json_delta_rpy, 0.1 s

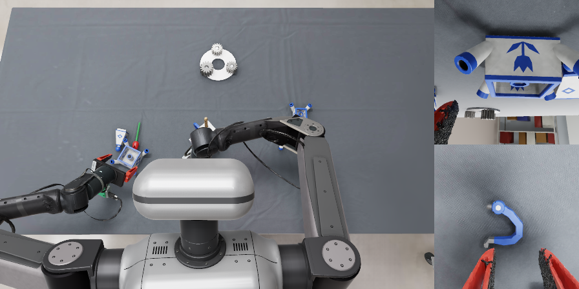R 283 20 63, -13 13 -98, 70 71 0, 32. L 321 267 78, 60 -30 -74, 45 89 -1, 89. Camera 30 -19 1142, 31 -2 -95, -3 -100 1

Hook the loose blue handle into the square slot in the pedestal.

{"left": {"position": {"x": 0.3, "y": 0.4, "z": -0.4}, "rotation": {"roll": 0.3, "pitch": -0.4, "yaw": -0.4}, "grip": 0.89}}
